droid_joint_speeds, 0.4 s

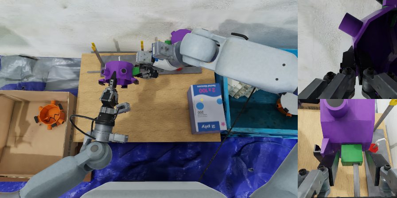R joints 37 51 -78 102 63 -29 -29, 472 58 452, 12 62 -77, 99 -2 14, 39. L joints 72 -38 15 -125 44 42 -30, 447 135 483, 97 -17 15, 12 -17 -98, 4. Camera 143 1 1184, 28 1 -96, 0 -100 -2

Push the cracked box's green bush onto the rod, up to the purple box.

[0.03, -0.04, 0.01, 0.01, 0.01, -0.01, -0.05, 0.58, 0.00, 0.00, 0.00, 0.00, 0.00, 0.00, 0.00, 1.00]
